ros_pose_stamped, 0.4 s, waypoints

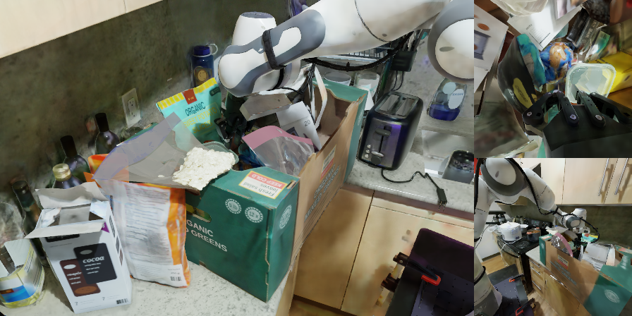R 687 -88 205, 16 3 -99, 29 95 8, 27. Camera 216 569 720, 47 -67 -57, -82 -57 0
pose: {position: {x: 0.6874, y: -0.0876, z: 0.2048}, orientation: {x: 0.149, y: 0.985, z: 0.029, w: 0.079}}
gripper: {position: 0.0274}

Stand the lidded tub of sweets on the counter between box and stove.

pose: {position: {x: 0.6928, y: -0.0809, z: 0.1848}, orientation: {x: 0.140, y: 0.987, z: 0.054, w: 0.058}}
gripper: {position: 0.0281}
